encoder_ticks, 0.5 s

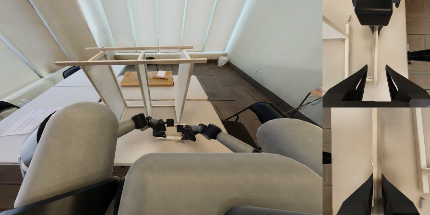R joints 8 53 -28 -130 -23 31 -60, 367 -90 55, 1 47 -88, 100 -4 -1, 16. L joints -14 56 -49 -132 -6 39 -49, 367 40 123, -1 -51 -86, -100 1 1, 46. Torso joints 699. Base. Camera 65 60 678, 70 1 -71, 0 -100 0
2144,2655,1726,574,1792,2403,1366,16,1889,2688,1494,551,1976,2492,1493,46,699,0,0,2048

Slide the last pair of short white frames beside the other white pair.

2123,2646,1720,584,1779,2385,1347,0,1885,2688,1494,552,1978,2492,1500,46,699,0,0,2048
